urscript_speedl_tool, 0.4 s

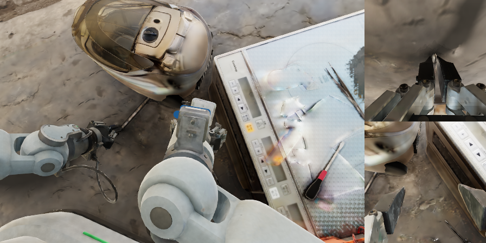R 0 605 147, 10 85 52, 98 1 -21, 65. L -251 851 189, 31 88 37, -77 0 64, 6. Camera 864, -7 97 24, 100 7 0

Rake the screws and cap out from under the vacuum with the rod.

speedl(in_tool([0.026, 0.123, -0.071, -0.03, 0.17, 0.03]), a=5) # right
rq_move(57) # right
speedl(in_tool([-0.111, -0.029, 0.065, -0.07, 0.04, -0.15]), a=5) # left
rq_move(255) # left
